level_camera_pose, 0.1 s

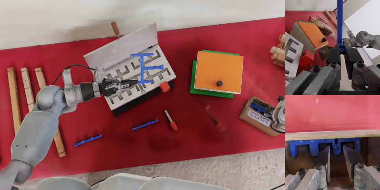R 538 1395 197, 9 99 15, 86 0 -50, 22. L -26 1137 278, 97 7 22, 19 -78 -60, 8. Camera 1431, 0 98 20, 100 0 0
R634849299509599515586500450022 L493784320597507522519422440008

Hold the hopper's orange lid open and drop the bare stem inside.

R634844299511598518586500450022 L493784320597507522519422440000
